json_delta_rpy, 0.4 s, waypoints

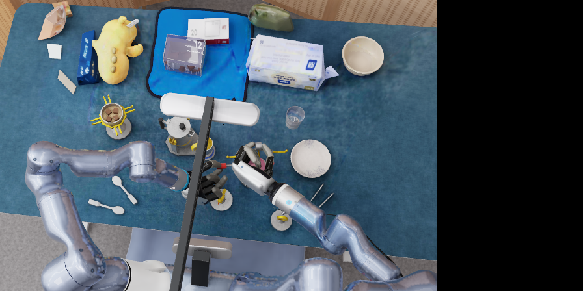R 371 -102 213, 86 -19 -47, 11 97 -20, 17, tips -15 103 113, -32 121 136, -27 82 75, -44 82 67, -61 88 57. L 340 -7 97, 91 -34 -23, -25 -4 -97, 13, tips 28 97 107, 58 117 132, 54 83 87, 90 89 99, 80 91 59. Camera -82 -48 1505, 32 3 -95, 11 -99 0

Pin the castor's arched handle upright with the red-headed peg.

{"right": {"position": {"x": -6.7, "y": -1.2, "z": -3.0}, "rotation": {"roll": 0.0, "pitch": 0.2, "yaw": 0.0}, "grip": 0.00, "thumb": {"thumb_x": -0.1, "thumb_y": -0.1, "thumb_z": 0.2}}, "left": {"position": {"x": 0.3, "y": -0.6, "z": 0.5}, "rotation": {"roll": -0.1, "pitch": -0.1, "yaw": -0.3}, "grip": 0.00, "thumb": {"thumb_x": 0.2, "thumb_y": -0.1, "thumb_z": 0.3}, "index": {"index_x": 0.0, "index_y": -0.2, "index_z": -0.1}, "middle": {"middle_x": -0.1, "middle_y": 0.0, "middle_z": -0.1}}}
